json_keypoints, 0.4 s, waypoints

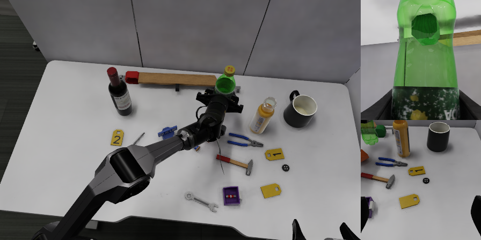R 115 -312 246, 88 3 -48, 4 -100 1, 99. L 519 -85 140, 84 -18 -50, 22 98 2, 55. Camera -4 -7 938, 46 5 -89, 12 -99 0
{"right": {"points": [9.5, -315.2, 303.6, 112.2, -252.0, 245.1, 117.0, -371.3, 246.4]}, "left": {"points": [417.8, -63.4, 201.0, 527.4, -48.5, 141.2, 510.9, -121.6, 139.7]}}

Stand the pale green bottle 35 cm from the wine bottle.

{"right": {"points": [9.6, -315.2, 303.7, 112.3, -252.1, 245.1, 117.0, -371.4, 246.5]}, "left": {"points": [419.3, -63.0, 202.9, 528.2, -54.4, 142.5, 512.1, -120.8, 142.9]}}
